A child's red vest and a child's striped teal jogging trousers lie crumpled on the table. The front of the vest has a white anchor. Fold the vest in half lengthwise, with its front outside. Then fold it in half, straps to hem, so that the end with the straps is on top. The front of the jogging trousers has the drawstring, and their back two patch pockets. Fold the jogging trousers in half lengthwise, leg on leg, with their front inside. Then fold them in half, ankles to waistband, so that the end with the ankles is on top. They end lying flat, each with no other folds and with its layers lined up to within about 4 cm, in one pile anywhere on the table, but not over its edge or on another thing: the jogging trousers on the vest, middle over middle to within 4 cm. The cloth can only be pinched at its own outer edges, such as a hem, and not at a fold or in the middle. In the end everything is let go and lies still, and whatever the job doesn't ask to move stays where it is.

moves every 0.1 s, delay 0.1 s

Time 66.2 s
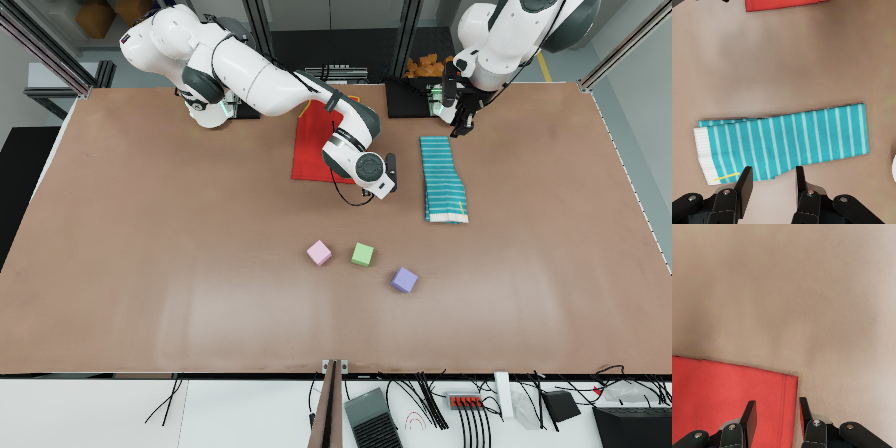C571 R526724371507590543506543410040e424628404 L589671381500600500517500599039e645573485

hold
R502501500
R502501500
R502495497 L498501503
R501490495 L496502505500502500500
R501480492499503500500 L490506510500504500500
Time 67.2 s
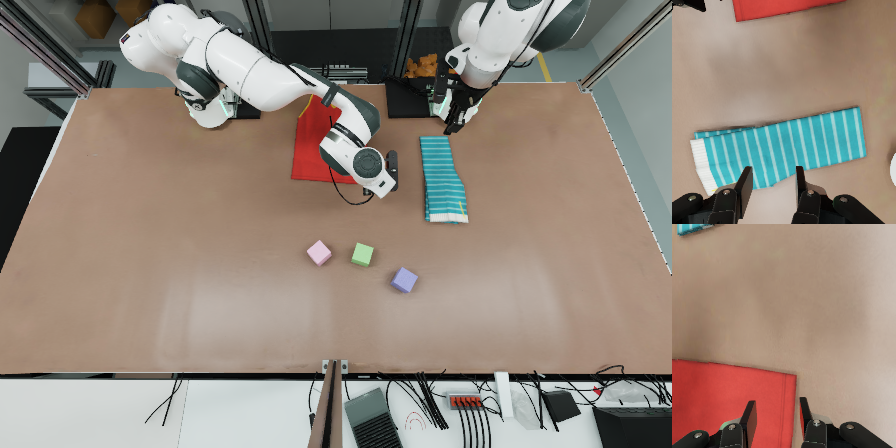C571 R527715368512591540500541409040e422622405 L582673387501600501525499597039e647573484

R496498508493532506500 L446537545499521501500
R494507512492535507500 L440542553499525501500
R492511513491537508500 L437546558499527501500
R493511514491538509500 L439548561500528500500
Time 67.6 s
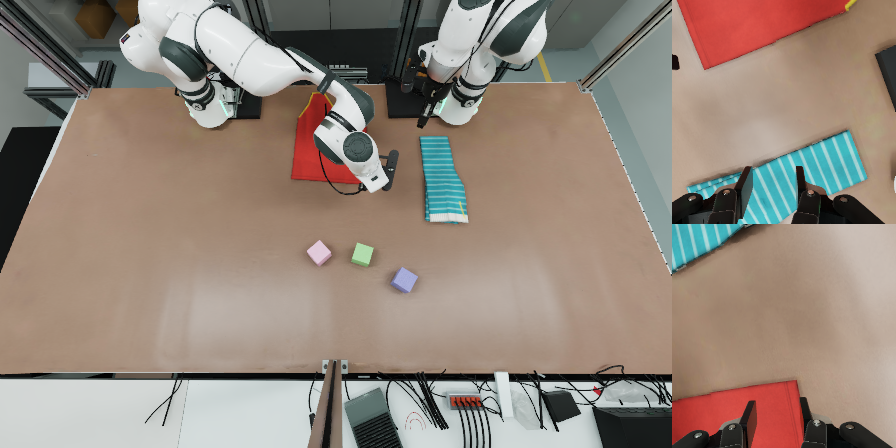C571 R528716369520594529469534411040e420611409 L564682402501600500547500588039e647571478

R495509514492538509500 L441548562500529500500
R497507513492538509500 L445549563501529500500
R500506511493538509500 L448549564501529500500
R501505510493538509500 L453548566501529500500
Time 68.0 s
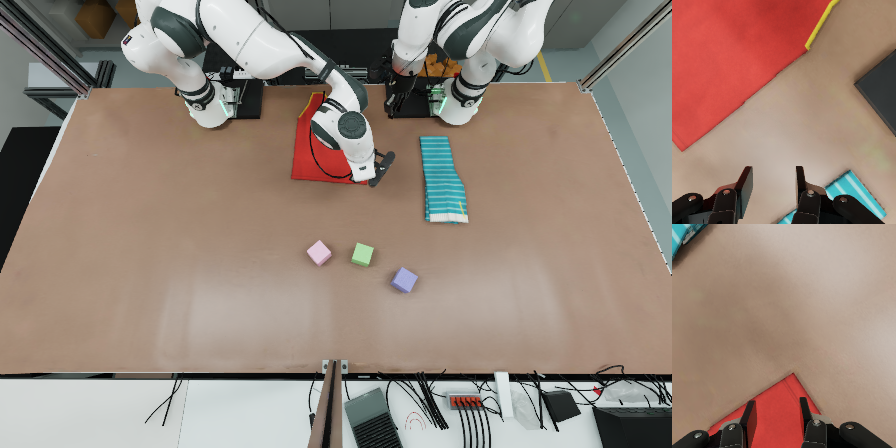C571 R526720374519597515431524431040e421603418 L545697425501600498574501568039e637567468

R503506509493537509500 L455547568501529500500
R504506509493537510500 L458545570502529500500
R505506508494536510500 L460545572502530500500
R506506507494536511500 L464545572502530500500
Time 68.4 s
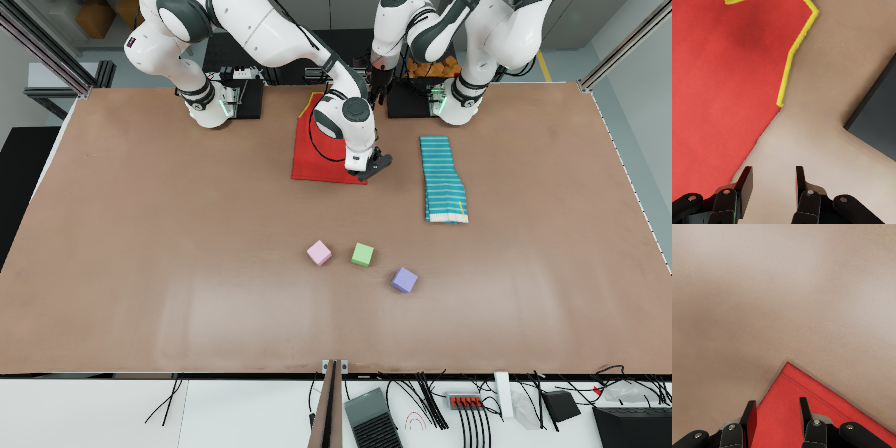C571 R526723378514599508410516458040e424602424 L535708445500600499588500547039e624566461

R506507506494535512500 L467546572501530500500
R505509505495532512500 L471543566501528500500
R508509503496529511500 L474539561501524500500
R511507499496522509500 L480531547501518500500
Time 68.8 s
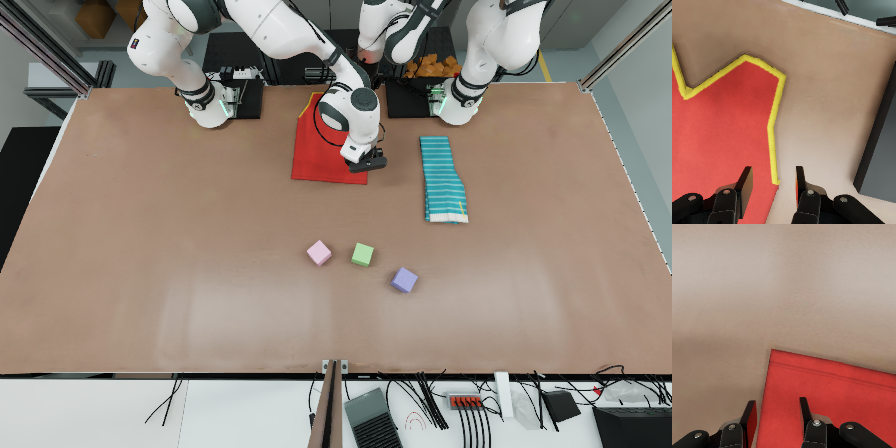C571 R525725382506600504401507492040e427603429 L527720467501600499598499519039e607568455

R512506497496516507500 L485523534501513501500
R513504495496509505500 L490514518500507501500
R512502495495505504500 L494506506499504502500
R512500495495502504500 L496501499498502502500
